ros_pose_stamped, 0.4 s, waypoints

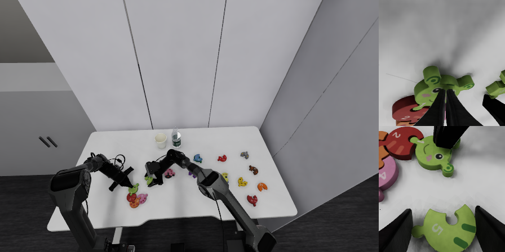R 334 180 17, -28 69 -67, 93 37 0, 59. L 303 269 27, -19 -51 -84, 67 -69 27, 0. Camera -81 -15 880, 69 -4 -72, -5 -100 1
right_pose: {position: {x: 0.3335, y: 0.1796, z: 0.0173}, orientation: {x: -0.512, y: -0.758, z: -0.226, w: 0.337}}
right_gripper: {position: 0.0594}
left_pose: {position: {x: 0.3029, y: 0.2689, z: 0.0265}, orientation: {x: 0.901, y: 0.329, z: -0.183, w: 0.215}}
left_gripper: {position: 0.0000}

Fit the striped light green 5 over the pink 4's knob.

right_pose: {position: {x: 0.3315, y: 0.1797, z: 0.0373}, orientation: {x: -0.510, y: -0.760, z: -0.226, w: 0.334}}
right_gripper: {position: 0.0488}
left_pose: {position: {x: 0.3009, y: 0.2696, z: 0.0225}, orientation: {x: 0.903, y: 0.329, z: -0.179, w: 0.211}}
